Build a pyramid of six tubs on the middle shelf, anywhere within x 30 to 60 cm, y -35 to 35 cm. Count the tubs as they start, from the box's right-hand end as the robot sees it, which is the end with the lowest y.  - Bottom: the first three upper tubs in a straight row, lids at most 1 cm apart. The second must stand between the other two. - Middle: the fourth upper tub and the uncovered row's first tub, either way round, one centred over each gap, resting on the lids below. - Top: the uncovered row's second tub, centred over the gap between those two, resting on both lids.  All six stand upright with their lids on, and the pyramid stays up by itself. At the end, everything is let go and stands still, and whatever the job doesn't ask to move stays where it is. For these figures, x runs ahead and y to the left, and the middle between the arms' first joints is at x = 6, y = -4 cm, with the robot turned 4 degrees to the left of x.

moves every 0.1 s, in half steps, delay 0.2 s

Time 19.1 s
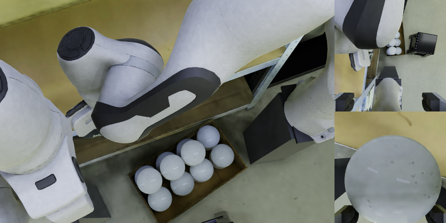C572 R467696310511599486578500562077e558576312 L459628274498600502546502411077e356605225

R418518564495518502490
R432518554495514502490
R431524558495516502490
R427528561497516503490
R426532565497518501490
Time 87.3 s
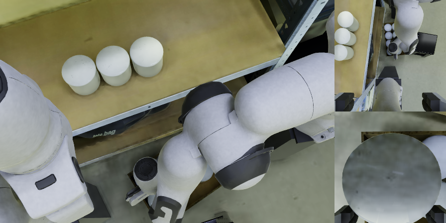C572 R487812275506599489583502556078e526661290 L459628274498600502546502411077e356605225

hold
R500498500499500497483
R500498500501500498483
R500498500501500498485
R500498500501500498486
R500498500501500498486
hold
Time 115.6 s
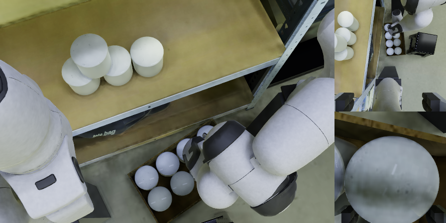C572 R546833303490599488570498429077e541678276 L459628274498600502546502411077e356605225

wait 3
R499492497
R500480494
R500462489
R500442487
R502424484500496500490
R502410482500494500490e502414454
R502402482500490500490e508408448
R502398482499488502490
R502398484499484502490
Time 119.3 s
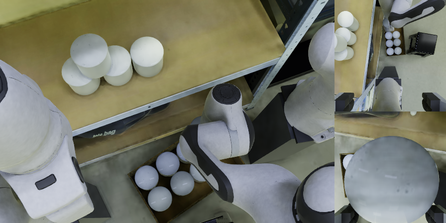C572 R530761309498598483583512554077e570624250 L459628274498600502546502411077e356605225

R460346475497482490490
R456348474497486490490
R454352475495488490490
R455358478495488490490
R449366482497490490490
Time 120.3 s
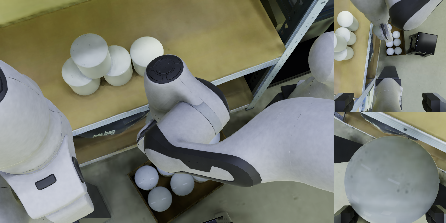C572 R500710303507598483569507572077e579584273 L459628274498600502546502411077e356605225

R461408597500512489490
R471416611504516489490e477474553
R482434610504516489490e476478551
R491446603504514489490
R494458594501514490490
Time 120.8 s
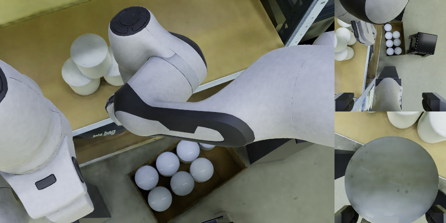C572 R488690317507599485573505568077e577580280 L459628274498600502546502411077e356605225

R502474566499510491490
R501480568499510491490
R502482573500510489490
R499482580501510490490
R504488565500508489490
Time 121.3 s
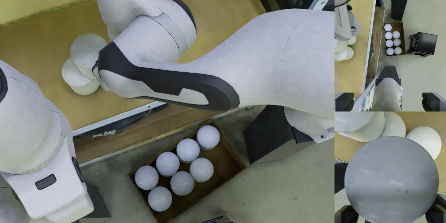C572 R483681332507599487578503563077e573579283 L459628274498600502546502411077e356605225

R501500558499506491490
R502512549499504491490
R499520544500504489490
R502520543499504491490
R504516537499502491490e473496535
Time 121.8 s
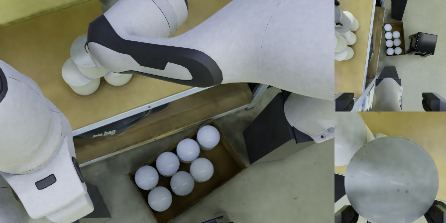C572 R480679342507599489581501559077e568579287 L459628274498600502546502411077e356605225

R506518530499500491490
R506522524499500491490
R509524518498500493490
R509526518498500493490
R508526520
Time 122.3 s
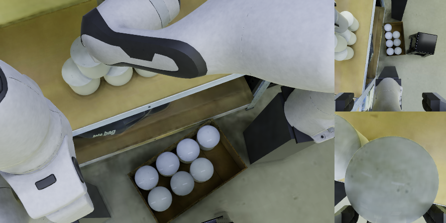C572 R478681346508599489582500558077e564580289 L459628274498600502546502411077e356605225

R506522519
R509518518
R509514518
R509512516
R509510516
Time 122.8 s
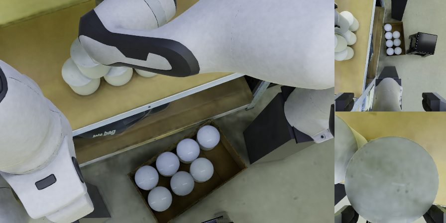C572 R478683346510599488582499557077e562581290 L459628274498600502546502411077e356605225

R510510514
R510508514
R509506512
R506504506
hold
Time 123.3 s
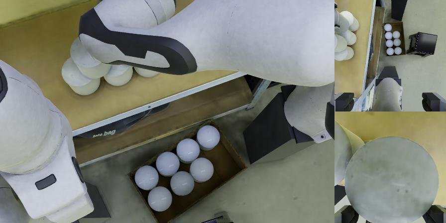C572 R479684348511599488582498557077e561581291 L459628274498600502546502411077e356605225

hold
hold
hold
hold
R501498496
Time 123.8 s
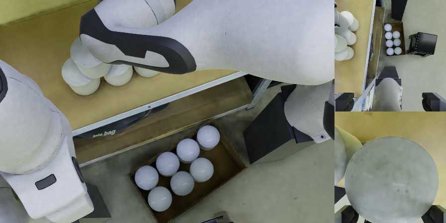C572 R479685349511599489582497558077e560581291 L459628274498600502546502411077e356605225

R503498497
hold
hold
hold
hold
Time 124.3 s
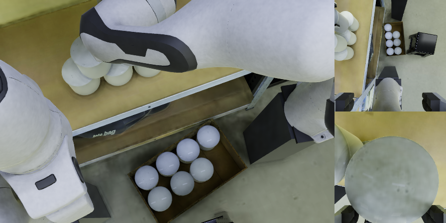C572 R479684349511599488582498558077e561581292 L459628274498600502546502411077e356605225

hold
hold
hold
R496504499502500501490
R494510500503500503490
R492514499
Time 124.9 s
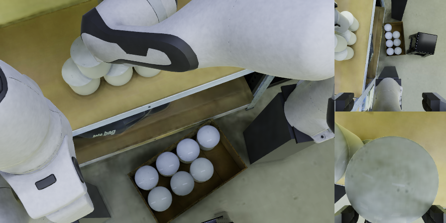C572 R479685348511599488581498558077e561580292 L459628274498600502546502411077e356605225

R492520497
R492518497
R492520499
R493520502
R492520504
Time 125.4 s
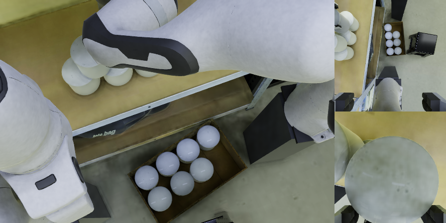C572 R479686348510599489581498559077e561580292 L459628274498600502546502411077e356605225

R492518504
R492516506
R492514506
R492512506
R492512504
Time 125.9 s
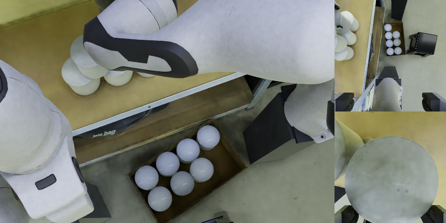C572 R479687347511599490581498559077e560581292 L459628274498600502546502411077e356605225

R490512503
R492510504
R494506506
R494502504
R493500502
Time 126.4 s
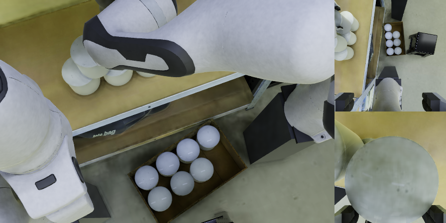C572 R479689348509599488582499558077e559581292 L459628274498600502546502411077e356605225

R496500499
R497498497
hold
hold
hold
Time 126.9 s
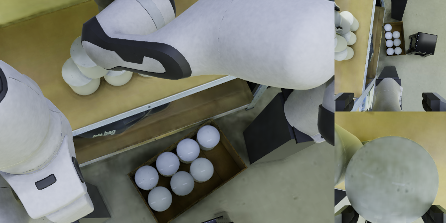C572 R478689348509599489582499558077e559582291 L459628274498600502546502411077e356605225

hold
R501498498500500500514
hold
hold
R503498497
R507490492
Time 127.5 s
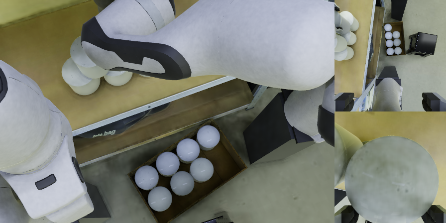C572 R478689348509599490581499558077e559582291 L459628274498600502546502411077e356605225

R512482485
R526470475503496499500
R541460468504492495500
R563490465512484491500
R578524466517478489500
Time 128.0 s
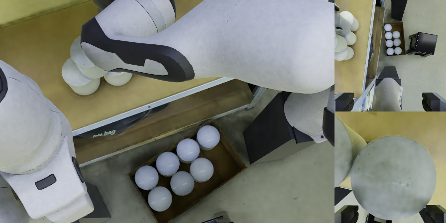C572 R478686347509599490581499559077e561582289 L459628274498600502546502411077e356605225

R572538477514480490500
R571556485518478491500
R570564493520476492500
R572574494522472493500e517504481
R559562495519478494500e514502486
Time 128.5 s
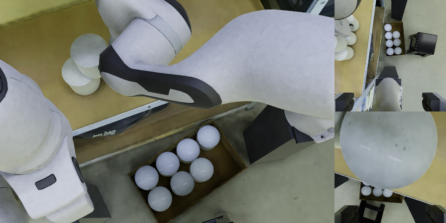C572 R487689339514599497573492567077e567581284 L459628274498600502546502411077e356605225

R559562489517476493500
R559560483515476493500
R564568476515472493500
R553554483515478495500
R556552475515478495481
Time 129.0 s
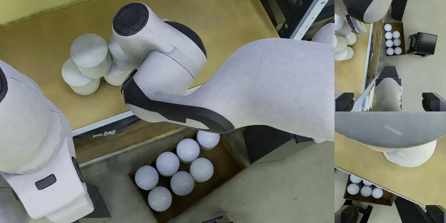C572 R496701336518598506564484575077e569583280 L459628274498600502546502411077e356605225

R558552470512476496481
R563558461510474495492
R553546470508480496511
R552548467508480496500
R549552464505478498500
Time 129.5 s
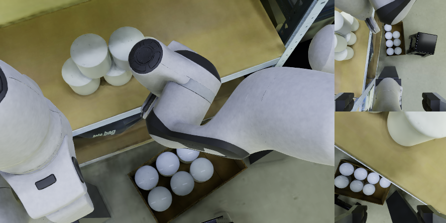C572 R505711329522597513552477582058e571584277 L459628274498600502546502411077e356605225

R551560457505476498500e505508487
R544548467505480498500
R539552469505480498500
R535558468503480497500
R534568463503478497500
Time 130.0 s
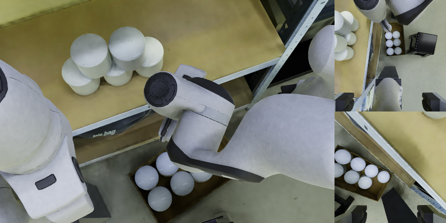C572 R513720321524595518541473587058e572587273 L459628274498600502546502411077e356605225

R528554476504482499500
R521560478504480499500
R513568475504480499500
R511580468504478499500
R504564478504482501500
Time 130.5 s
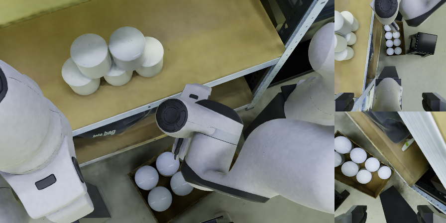C572 R520731313526594521531472591058e570591269 L459628274498600502546502411077e356605225

R498570480506480502500e467554473
R495576479506480502500
R494586475504478501500
R492570480503482503500
R490574481503482503500
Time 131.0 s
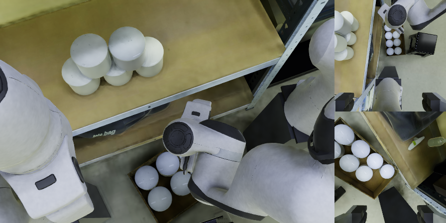C572 R523744307525594524521470593058e565600264 L459628274498600502546502411077e356605225

R488580481503482503500
R487590476501482503500
R485572482502486505500
R487578483502486505500
R486582480501486504500
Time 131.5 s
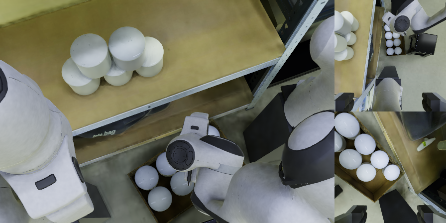C572 R524758303525593527512469594058e560611260 L459628274498600502546502411077e356605225

R487592476498484506500e462578493
R485574482500488506500e467564497
R487578483498490506500
R488580481496492505500
R490590473494494504500
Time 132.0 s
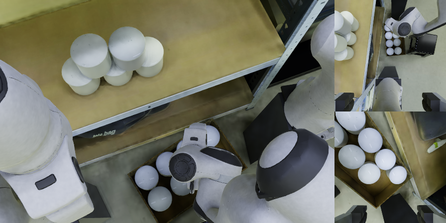C572 R526772299524593528507470595058e555623258 L459628274498600502546502411077e356605225

R488572479495494507500
R495576479494500506500
R504578478489506507500
R510586472485512505500
R503566480489508507500
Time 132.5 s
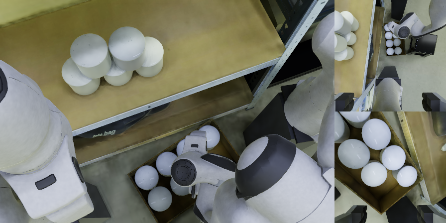C572 R528785296526593525506473596058e549634259 L459628274498600502546502411077e356605225

R509566482485516505500
R516566480481524506500
R511552481483522507500e432540573
R516554485480528508500e415548601
R520556486480532508500
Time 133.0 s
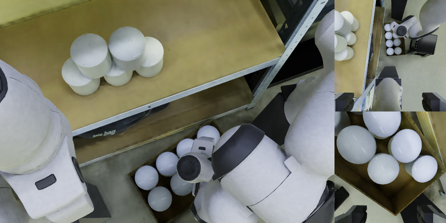C572 R535798292529595512518482597058e540644267 L459628274498600502546502411077e356605225

R522570487480534508500
R520580490482532509500e430604649
R510576495487526508500e460596607
R501576498493518508500
R493572502497508508500
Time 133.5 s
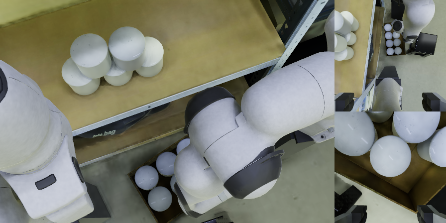C572 R543808289529595492540496592058e527654286 L459628274498600502546502411077e356605225

R491562497502502507500
R490552492502500505500
R487540493502498505500e521532471
R484532497502496505500e522524468
R482526498502496505500
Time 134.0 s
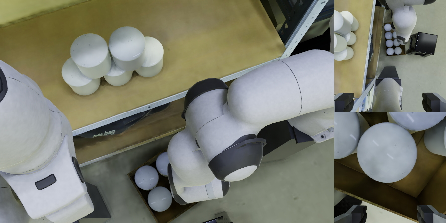C572 R545819289527595486548500588058e526667294 L459628274498600502546502411077e356605225

R481522500504498506500
R480522502505498504500
R480522502505498504500
R482522504505498504500e521514465
R482516504505496504520e518508466
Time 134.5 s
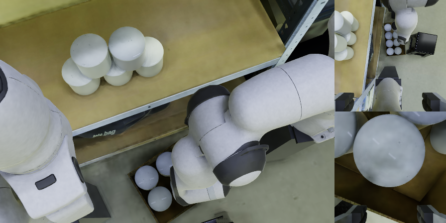C572 R545824288526595485547501588058e528670292 L459628274498600502546502411077e356605225

R482510504505496504520
R483504500505496504513
R481502500505496504500
R480502502
R480502503
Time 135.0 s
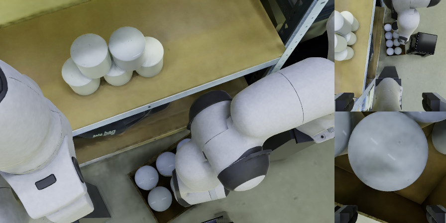C572 R546826288526595485547501588079e530672290 L459628274498600502546502411077e356605225

R484500503
R491500501
hold
hold
hold
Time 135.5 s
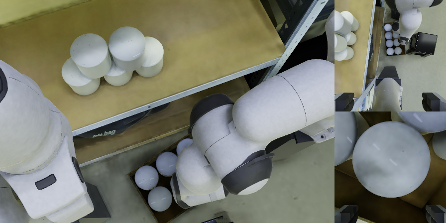C572 R543826289524596487547500588078e531672288 L459628274498600502546502411077e356605225

hold
hold
hold
hold
hold
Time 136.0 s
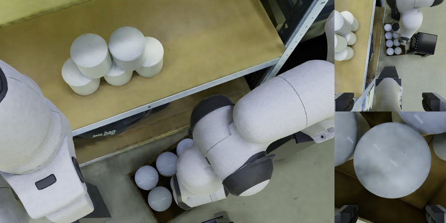C572 R543826289524596488546500589078e531672287 L459628274498600502546502411077e356605225

R501502503
R499508504
R499516504
R499522504
R499522502
R497524501e515520488
R498526499e518520485
R496526499
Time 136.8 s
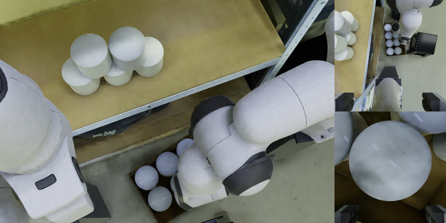C572 R543828289525596488546499589078e531674287 L459628274498600502546502411077e356605225

R498524495
R498524495
R498520495
R496518494
R496516494e515510482
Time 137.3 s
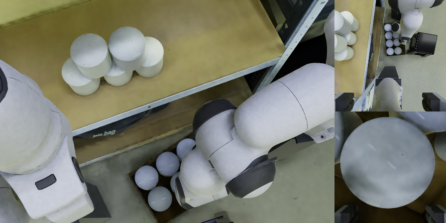C572 R543831290525596488546499589078e533676286 L459628274498600502546502411077e356605225

R496512494e515508482
R498510495
R498508495
R498508495
R497508497
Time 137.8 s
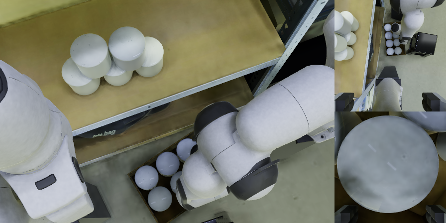C572 R543832290525596488546499589078e534677285 L459628274498600502546502411077e356605225

R498506499
hold
hold
hold
hold
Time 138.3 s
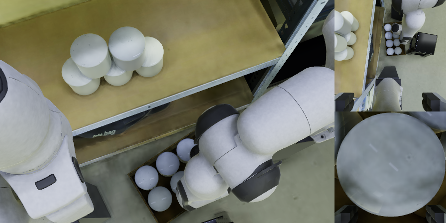C572 R543833289525596488546499589078e535678284 L459628274498600502546502411077e356605225

hold
R496498501
R490500503
R487500506
R485500507
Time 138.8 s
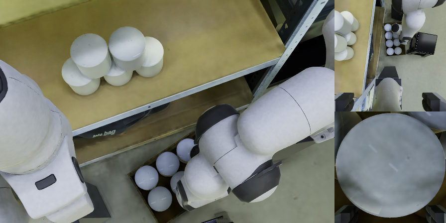C572 R542833289524596488547499588078e535678284 L459628274498600502546502411077e356605225

R487500506
R490498505
R492498504
R495498502
R495498502e503496492
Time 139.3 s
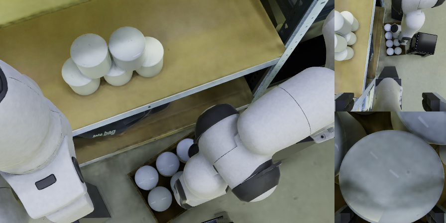C572 R540833290523596487547500588078e535678284 L459628274498600502546502411077e356605225

R497498503e503496492
R497498503
R497498503
R497496503
R497496503
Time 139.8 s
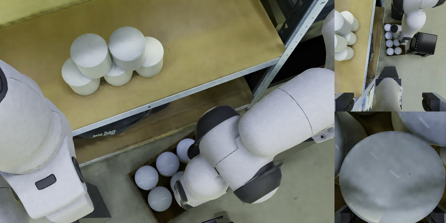C572 R540833290524596488547500588078e536678283 L459628274498600502546502411077e356605225

R497496503
R497496503
R497496503499500497482
R497496503499500497482
R497496503499500497484
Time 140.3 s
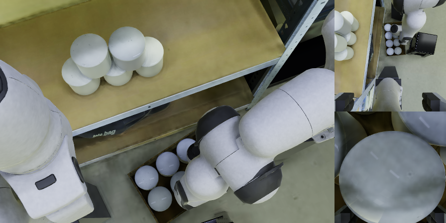C572 R540833290524596488547500588078e536678283 L459628274498600502546502411077e356605225

R497496503499500497484
R497496503498500499484
R497496503
R497496503
R497496503
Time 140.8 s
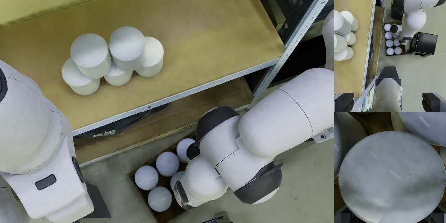C572 R540833290525596487547500588077e536677283 L459628274498600502546502411078e356605225

R497496503
R497496503
R497496503
R497496503
R497496503
R501486503
R504474501
R508456501
R515438501500498500490
R518422498
R518410496501494498490
R519406494501492498490
R520404492501490498490e483408481
R520402492503486499490e489408477
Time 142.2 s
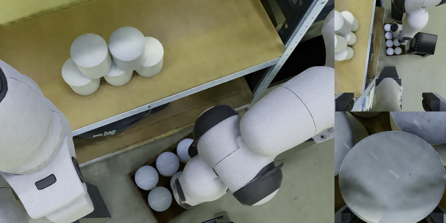C572 R541827290525596487546500589077e534671282 L459628274498600502546502411078e356605225

R520402492504482499490
R518402491507476498490
R516402491509470499490
R512406491511460500490
R510412489511454498490
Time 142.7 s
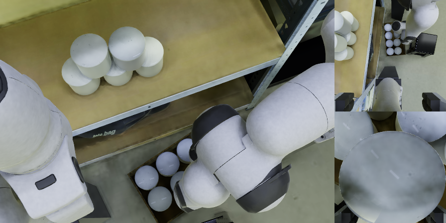C572 R542815288526596490540499592077e533660278 L459628274498600502546502411078e356605225

R507422487513448498490
R502430488515448499490
R499436491516446502490
R495440496516446503490
R489440500516444503490
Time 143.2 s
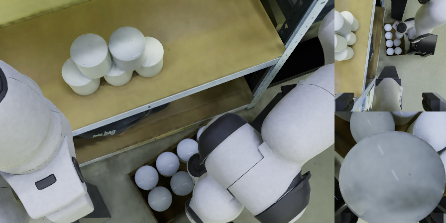C572 R541805285528596502512495599077e537650270 L459628274498600502546502411078e356605225

R486440504516444503490
R484436509514446503490
R483432513512446502490
R479418522511448500490
R474406531511448500490
